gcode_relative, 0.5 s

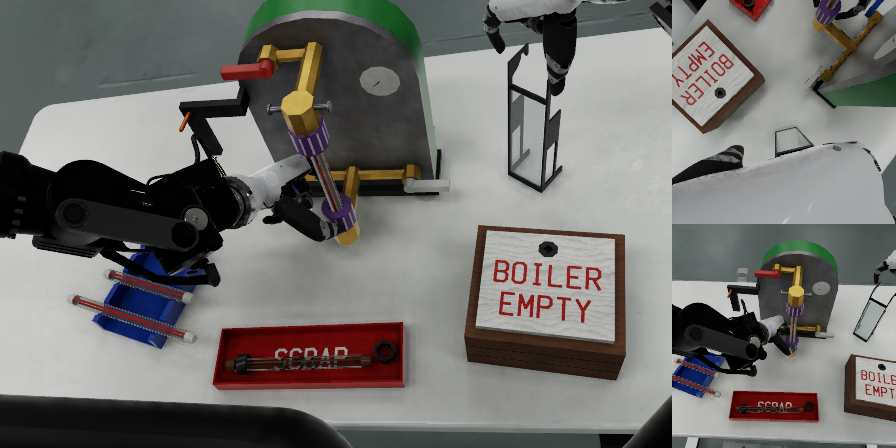R 507 -234 231, -13 24 -96, 76 64 6, 66, tips -43 110 191, -40 190 203, -49 122 152, -69 128 142, -89 134 133. L 439 -13 79, 11 -69 -72, 98 21 -5, 36, tips 37 93 198, 40 163 210, 44 111 154, 66 116 149, 87 119 142. Camera 6 -209 714, 53 25 -81, 13 -97 -22

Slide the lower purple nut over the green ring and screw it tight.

T1 G91 G1 X15.1 Y-7.8 Z-3.4 A-3.2 B-1.0 C3.8 S70.9
T2 G91 G1 X0.3 Y-0.2 Z-0.3 A0.0 B0.1 C-5.2 S21.2
